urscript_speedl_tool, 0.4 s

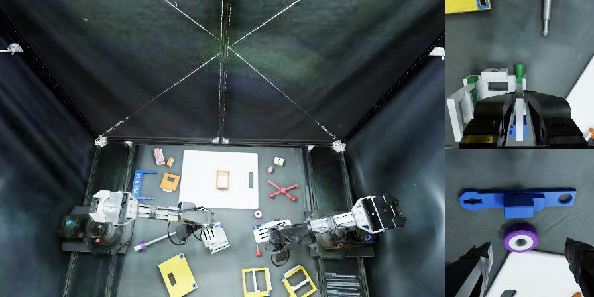R 208 1180 191, -9 96 25, -96 -2 -28, 49. L -39 1188 181, -6 100 -2, -38 -1 93, 9. Camera 1254, 2 91 42, 100 -3 0

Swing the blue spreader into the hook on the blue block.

speedl(in_tool([0.002, -0.001, 0.000, 0.00, 0.00, 0.00]), a=5) # right
rq_move(57) # right
speedl(in_tool([0.000, -0.001, -0.001, 0.00, 0.00, 0.00]), a=5) # left
rq_move(255) # left
